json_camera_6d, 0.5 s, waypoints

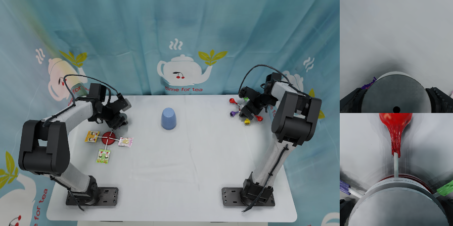R 384 -20 996, -26 29 92, 66 -65 39, 80. L -223 26 924, 39 23 89, 60 68 -43, 51. Camera 874, -1 -50 -87
{"right": {"position": [0.384, -0.020, 0.996], "rotation": [-0.710, -0.704, 0.025, 0.656, -0.648, 0.387], "gripper": 0.080}, "left": {"position": [-0.223, 0.026, 0.924], "rotation": [0.701, -0.701, -0.131, 0.596, 0.677, -0.433], "gripper": 0.051}}

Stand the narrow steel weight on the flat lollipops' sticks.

{"right": {"position": [0.383, -0.020, 0.996], "rotation": [-0.711, -0.702, 0.025, 0.657, -0.652, 0.378], "gripper": 0.081}, "left": {"position": [-0.288, 0.092, 0.887], "rotation": [0.715, -0.672, -0.191, 0.557, 0.714, -0.424], "gripper": 0.010}}
